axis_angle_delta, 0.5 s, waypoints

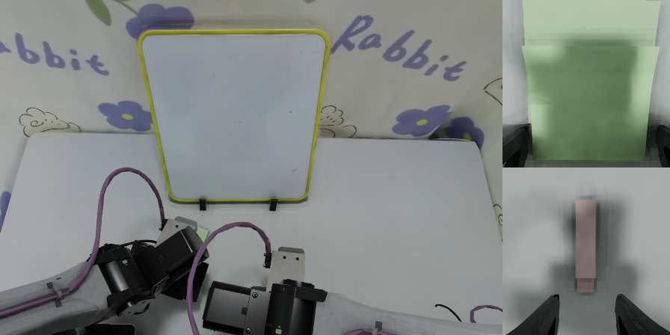R 64 -38 83, 9 -1 -100, -9 -100 0, 38. L 139 156 16, 24 -6 -97, -28 -96 -1, 89. Camera 53 7 728, 38 1 -92, 2 -100 0

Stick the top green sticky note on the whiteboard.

right position: 0.0 0.1 0.1; rotation: 0.98 -0.17 0.01 0.2; gripper: 3.7
left gripper: 7.9
